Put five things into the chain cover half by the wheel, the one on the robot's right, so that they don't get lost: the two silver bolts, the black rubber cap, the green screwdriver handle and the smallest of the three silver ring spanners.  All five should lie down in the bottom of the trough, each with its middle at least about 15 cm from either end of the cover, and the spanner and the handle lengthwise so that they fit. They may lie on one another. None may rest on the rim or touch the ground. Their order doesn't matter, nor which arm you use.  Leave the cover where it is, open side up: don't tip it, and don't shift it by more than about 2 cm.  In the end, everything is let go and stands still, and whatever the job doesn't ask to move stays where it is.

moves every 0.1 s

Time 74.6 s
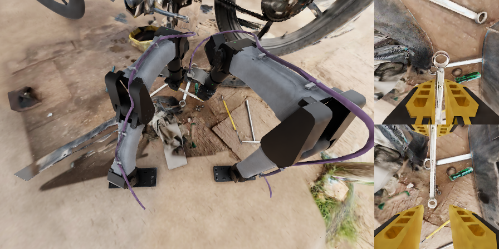C570 R522607331478596517545494589040 L490617346502600502546497589011

R499494492499501503500
R499494494
R500493496
R500495497
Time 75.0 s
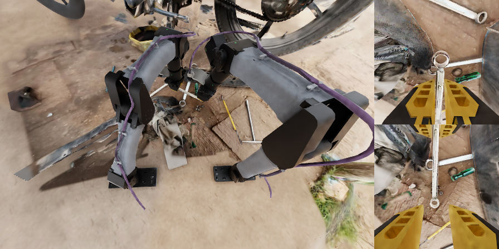C570 R521607330476596517545496589040 L490617346502600502546497589011

R501496497
R501496497
R501496497
R501496497
R501496497
R501496498
R501497498
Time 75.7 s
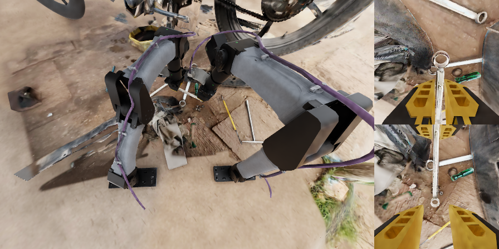C570 R521606329476595517545495589040 L490617346502600502546497589011

hold
hold
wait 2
R495512501501503502500
R491523503503504505500
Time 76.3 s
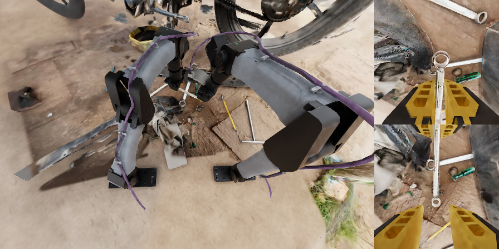C570 R521608328476596517547497588040 L490617346502600502546497589011

R491521506503504505500
R486518513506504506500
R484513518508503507500
R484516515507503507500
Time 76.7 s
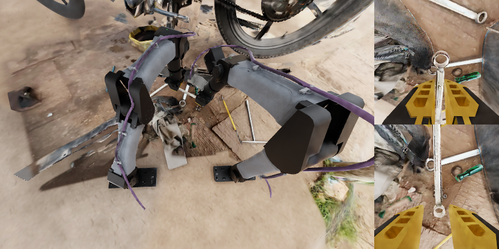C570 R520615328473594518551498586040 L490617346502600502546497589011

R487510513506502506500
R487508514506501504500
R488507513505500503500
R489509511504499502500
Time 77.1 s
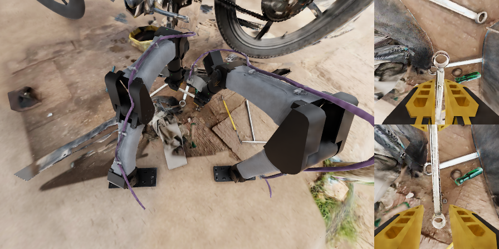C570 R518617330470593522553497585040 L490617346502600502546497589011

R491509508
R492512508
R492514507
R491516507
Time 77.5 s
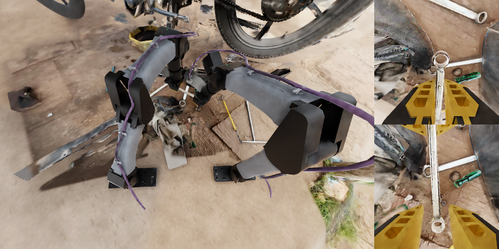C570 R517618331469592524553495585040 L490617346502600502546497589011

R491518507
R492517507
R494517506
R495515504499500499461
